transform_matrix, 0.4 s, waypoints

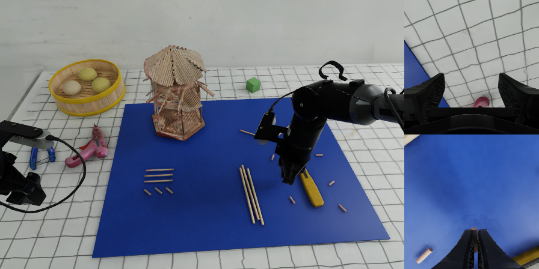R 339 -147 36, -4 -2 -100, 90 -44 -3, 3. L 269 396 107, 11 -5 -99, 31 95 -2, 70. Camera 27 60 535, 66 -2 -75, -3 -100 0
right matrix: 0.438 0.898 -0.040 0.339 0.898 -0.439 -0.018 -0.147 -0.034 -0.028 -0.999 0.036; gripper: 0.003
left matrix: -0.944 0.314 0.106 0.269 0.310 0.949 -0.054 0.396 -0.118 -0.018 -0.993 0.107; gripper: 0.070

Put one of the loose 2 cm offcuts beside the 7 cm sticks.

right matrix: 0.440 0.898 -0.027 0.340 0.898 -0.440 -0.008 -0.145 -0.019 -0.021 -1.000 0.047; gripper: 0.000
left matrix: -0.942 0.317 0.105 0.268 0.314 0.948 -0.052 0.396 -0.116 -0.016 -0.993 0.106
